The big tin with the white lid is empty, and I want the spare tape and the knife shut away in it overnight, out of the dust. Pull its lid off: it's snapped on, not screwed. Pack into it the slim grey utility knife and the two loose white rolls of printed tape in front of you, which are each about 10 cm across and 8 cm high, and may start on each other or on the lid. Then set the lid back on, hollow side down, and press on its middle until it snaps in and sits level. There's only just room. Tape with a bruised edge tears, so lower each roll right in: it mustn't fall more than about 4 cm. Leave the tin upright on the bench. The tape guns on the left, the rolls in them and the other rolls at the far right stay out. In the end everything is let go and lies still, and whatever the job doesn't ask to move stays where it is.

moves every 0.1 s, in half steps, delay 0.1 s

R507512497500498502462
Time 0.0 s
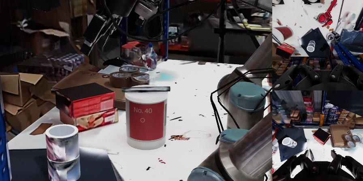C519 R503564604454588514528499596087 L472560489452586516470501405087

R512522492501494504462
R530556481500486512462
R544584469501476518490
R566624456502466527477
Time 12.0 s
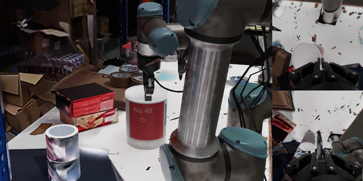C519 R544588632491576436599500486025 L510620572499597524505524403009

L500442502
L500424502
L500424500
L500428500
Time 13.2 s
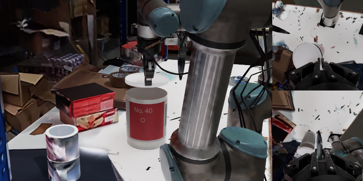C519 R544588632491576436599500486025 L510607572499597524505524403009

hold
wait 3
L500502490
L499502482
L498500455498504500492
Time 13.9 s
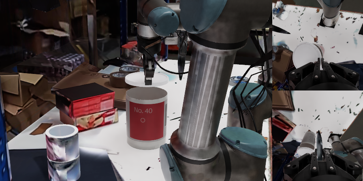C519 R544588632491576436599500486025 L510606572499597525505525403009

L498500431498506500492
L496498392498510500492
L495496363500514500492
L496496333500516500492
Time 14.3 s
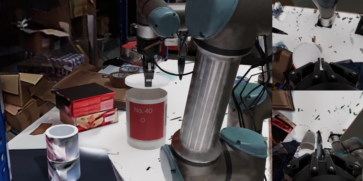C519 R544588632491576436599500486025 L509606562500597524502524403009

L495496313500518500492
L497502305500518500492
L497508305500520500492
L498528319500520500492
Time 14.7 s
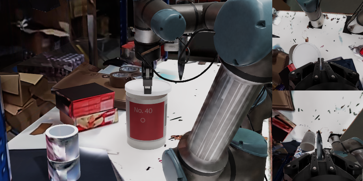C519 R544588632491576436599500486025 L509605543501597524495524403009

L498546335500520500492
L499578362500520500492
L499602384500520500492
L500636415500520500492
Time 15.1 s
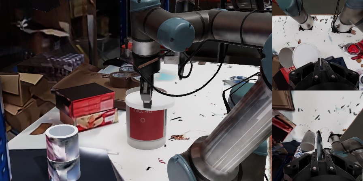C519 R544588632491576436599500486025 L508610523503597524487524404009

L500660439500520500492
L501682458500520500492
L501696470498520500492
L504690478498518500492
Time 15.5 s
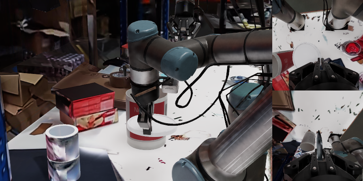C519 R544588632491576436599500486025 L508627515505597524479525405009

L503680482498516500492
L504658487500512500492
L504642489500508500492
L504614490
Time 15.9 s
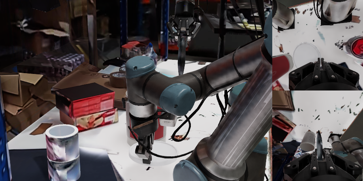C519 R544588632491576436599500486025 L508649513507597523473524407009

L503594492
L503570494
L503554496
L503536496
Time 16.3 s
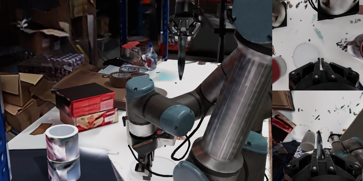C519 R544588632491576436599500486025 L508662512507597523471524407009

L503522496
L502514498500500500516
L502508498500500500516
L502504498500500500516
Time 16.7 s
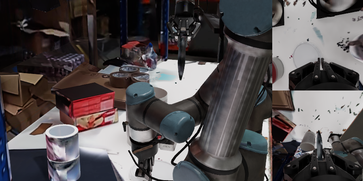C519 R544588632491576436599500486025 L508664512507597523471524407009

L502504498500500500516
L500502498500500500506
hold
hold
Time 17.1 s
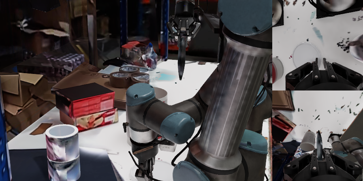C519 R544588632491576436599500486025 L508665512507597523471524407024

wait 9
L500484502
L500470500
L491434503498500500500
L481402503496500501500
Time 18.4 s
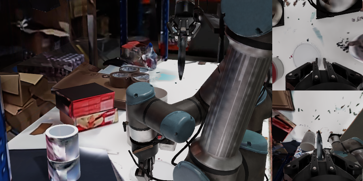C519 R544588632491576436599500486025 L508663512507597523471524407024

L442382508489500502500
L405370512483500505500
L363364517476500508500
L332362524472500509500
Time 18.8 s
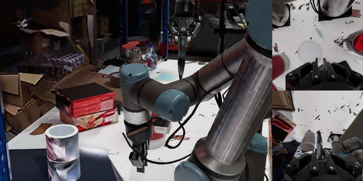C519 R544588632491576436599500486025 L500648514506598519471520406024

L311366529472500507500
L295372534474500508500
L288380539479500507500
L282386542481500505500
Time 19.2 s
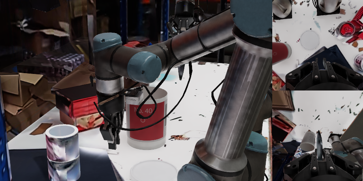C519 R544588632491576436599500486025 L481634517503600509470509405024

L296400540485500504500
L313412539487500504500
L353448532491500503500
L386482523493500503500
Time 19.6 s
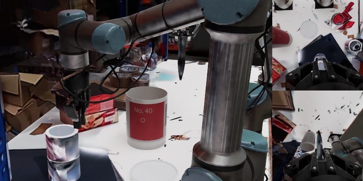C519 R544588632491576436599500486025 L454620523501600502470502405024

L426514516
L454536508
L475534504
L487528502
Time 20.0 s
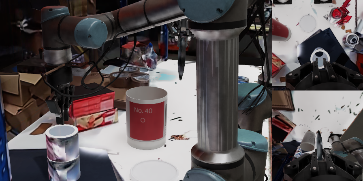C519 R544588632491576436599500486025 L445621525500600500470500404024

L494518499
L498512500
L498508498
L500506498
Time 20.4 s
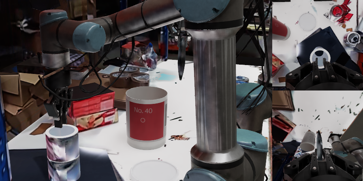C519 R544588632491576436599500486025 L444623525500600500470500404024

L500504498
hold
hold
hold
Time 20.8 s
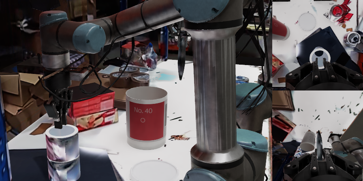C519 R544588632491576436599500486025 L444624525500600500470500404024

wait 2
L500508500
L500518500
L500530500
L500540500
L500544500
L502544500
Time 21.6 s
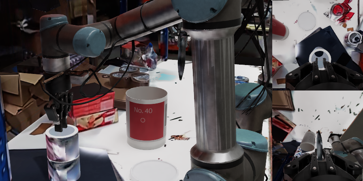C519 R544588632491576436599500486025 L444627524500600500470500404024

L502532500
L500522500
L500512500500500500540
L500506502500500500540
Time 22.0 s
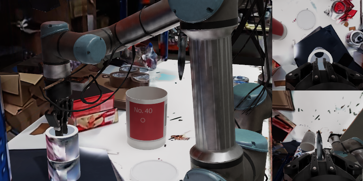C519 R544588632491576436599500486025 L445631524500600500470500404024

L500502502500500500540
L500502502500500500540
L500500500500500500540
L500500500500500500540
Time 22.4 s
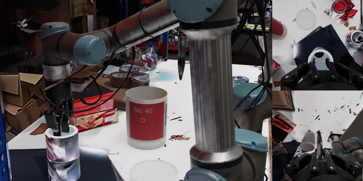C519 R544588632491576436599500486025 L444632524500600500470500404045

L500500500500500500540
L500500500500500500540
L500500500500500500540
L500500500500500500540
L500500500500500500540
L502500500500500500540
L502490500500500500540
L502480500500500500540
L502456500500500500540
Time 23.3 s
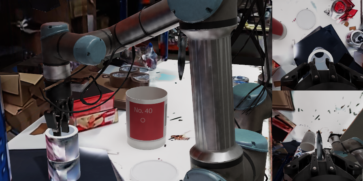C519 R544588632491576436599500486025 L445632524500600500470500404045

L500432502500500500540
L498426502500500500540
L498430502500500500540
L498448502500500500540
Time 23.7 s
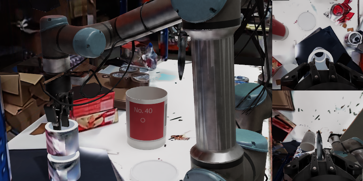C519 R544588632491576436599500486025 L445625524500600499470500404045

L500466502500500500540
L500480502502500500540
L500488500502500500540
L500492500502500500540
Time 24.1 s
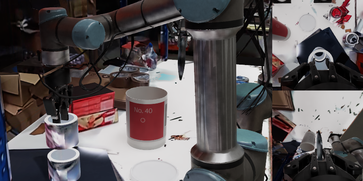C519 R544588632491576436599500486025 L445621524501600499470500404045

L498492500500500500540
L498494500500500500540
L498496500500500500540
L498498500500500500540
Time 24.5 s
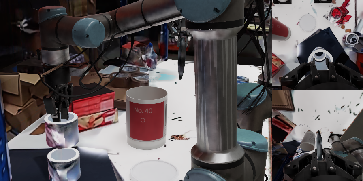C519 R544588632491576436599500486025 L445621525501600500470500404045

L500500500500500500540
L500500500500500500540
L500502500500500500540
L500502500500500500540
L511496506500500500540
L520492514500498500540
L551478533500494500540
L579466550500490500540
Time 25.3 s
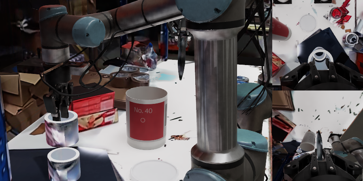C519 R544588632491576436599500486025 L446619525500600500471500404045

L615450574500486500540
L645436592500482500540
L665428605500480500540
L678422611500478500540
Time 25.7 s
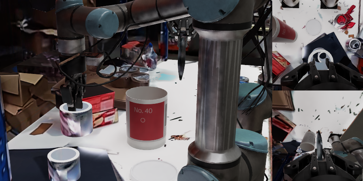C519 R544588632491576436599500486025 L460613535500600500477500403045

L680422620500478500540
L678424624498478500540
L666434636498478500540
L653440648500476500540
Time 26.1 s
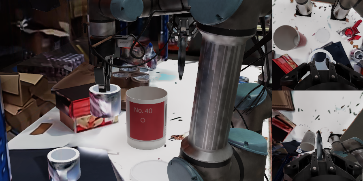C519 R544588632491576436599500486025 L481604550500600500486500401045

L634452667500476500540
L617464680500474500540
L595478681500476500540
L578488676500478500540
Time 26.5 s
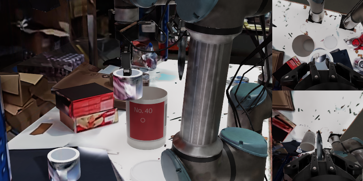C519 R544588632491576436599500486025 L496598570500600500496500400045

L557496644500482500540
L540500612500486500540
L526502573500492500540
L515502545500494500540
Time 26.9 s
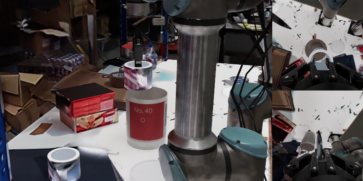C519 R544588632491576436599500486025 L502597585500600500503500400045

L508502524500498500540
L504502513500498500540
L503502507500500500540
L501502504500500500540
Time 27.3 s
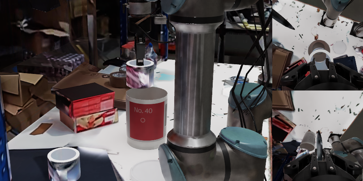C519 R544588632491576436599500486025 L503597589500600500505500400045

L502502502498500500540
L502500502498500500540
L500500500500500500540
L500500500500500500540
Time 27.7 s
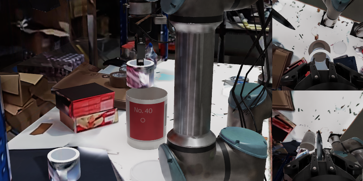C519 R544588632491576436599500486025 L503597589500600500505500400045

L500500498500500500540
L500500498500500500540
L510510500500500500540
L520520499500500500540
L533548499500500500540
L540574501500500500540
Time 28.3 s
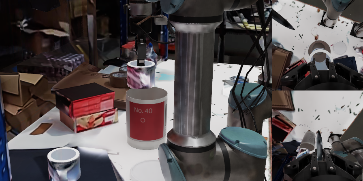C519 R544588632491576436599500486025 L505598589500600500505500400045

L535602500500500500540
L524622500500500500540
L514636498500500500540
L506644499500500500540
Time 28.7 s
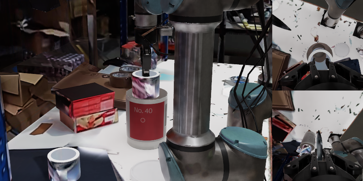C519 R544588632491576436599500486025 L509611590500600500505500400045

L504648499500500500540
L502650498500500500540
L500638498500500500540
L500624498500500500540
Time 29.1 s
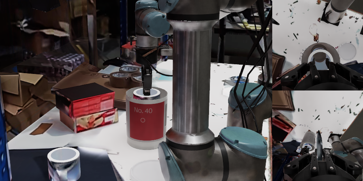C519 R544588632491576436599500486025 L509627590500600500505500400045

L500600498500500500540
L500582498500500500540
L500566498500500500540
L500554498500500500540
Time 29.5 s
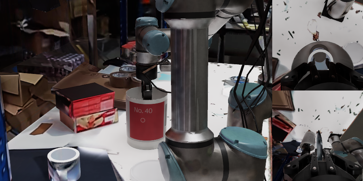C519 R544588632491576436599500486025 L509640589500600500505500400045

L500538498500500500540
L500524498500500500540
L500514500500500500483
L500508500500500500483
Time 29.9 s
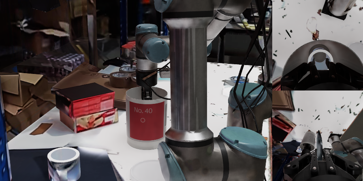C519 R544588632491576436599500486025 L509645589500600500505500400045

L500504500500500500483
hold
hold
hold
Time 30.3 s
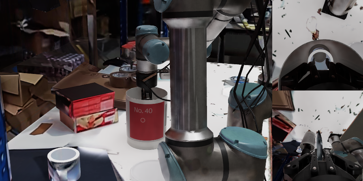C519 R544588632491576436599500486025 L509645589500600500505500400043

L500498500500500500486
hold
hold
L500500500
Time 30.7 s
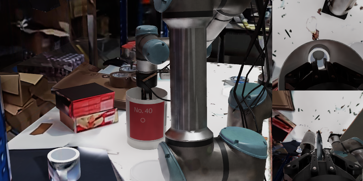C519 R544588632491576436599500486025 L509645589500600500505500400028

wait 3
L500486500
L500472500
L500432500
L500398500
L500352500
L500316500
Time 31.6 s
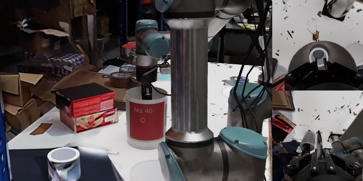C519 R544588632491576436599500486025 L509637589500600500505500400028

L497310495
L491316490
L471354469
L450390447
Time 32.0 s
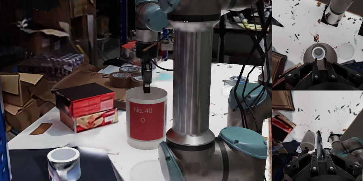C519 R544588632491576436599500486025 L509617589500600500505500400028

L417438415
L391474388
L367502364
L350524347
